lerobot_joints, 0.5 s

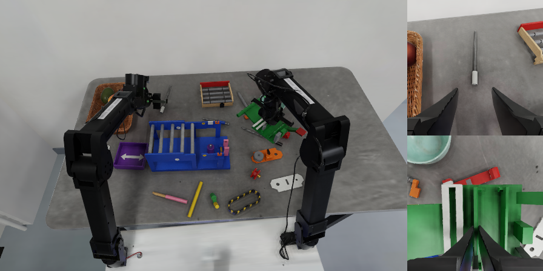R joints 9 113 104 -74 9 63, 398 -268 139, 10 -19 -98, -80 -60 3, 5. L joints -11 117 96 -23 3 0, 555 192 146, 68 -17 -72, -22 -98 2, 41. Camera -134 23 865, 57 -4 -82, -8 -100 -1
{"right_j1.pos": 9.5, "right_j2.pos": 112.9, "right_j3.pos": 104.0, "right_j4.pos": -74.4, "right_j5.pos": 9.4, "right_j6.pos": 62.5, "right_grip.pos": 6, "left_j1.pos": -11.4, "left_j2.pos": 116.8, "left_j3.pos": 96.3, "left_j4.pos": -23.3, "left_j5.pos": 2.9, "left_j6.pos": -0.5, "left_grip.pos": 47}

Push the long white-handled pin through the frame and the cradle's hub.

{"right_j1.pos": 15.6, "right_j2.pos": 113.3, "right_j3.pos": 108.2, "right_j4.pos": -77.5, "right_j5.pos": 10.1, "right_j6.pos": 57.8, "right_grip.pos": 0, "left_j1.pos": -11.9, "left_j2.pos": 125.9, "left_j3.pos": 97.3, "left_j4.pos": -17.1, "left_j5.pos": 2.6, "left_j6.pos": 1.1, "left_grip.pos": 46}
